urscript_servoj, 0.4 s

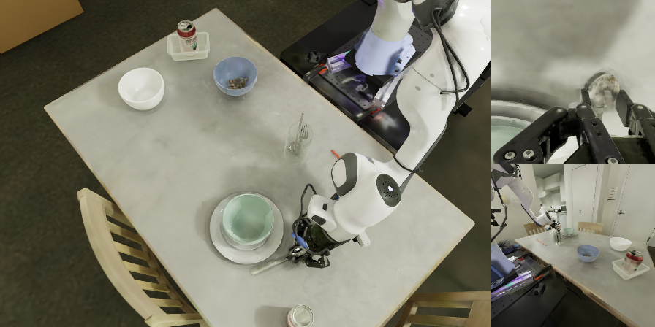R joints 54 56 -30 -98 -8 167 67, 672 300 16, 46 -18 -87, 36 93 0, 31. Camera 933 394 994, -31 -36 -88, -76 65 0
servoj([0.9494, 0.9821, -0.5235, -1.7179, -0.1356, 2.9131, 1.1643])
rq_move(164)

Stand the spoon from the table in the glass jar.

servoj([0.9386, 0.8852, -0.5114, -1.7659, -0.1133, 2.8791, 1.1411])
rq_move(255)
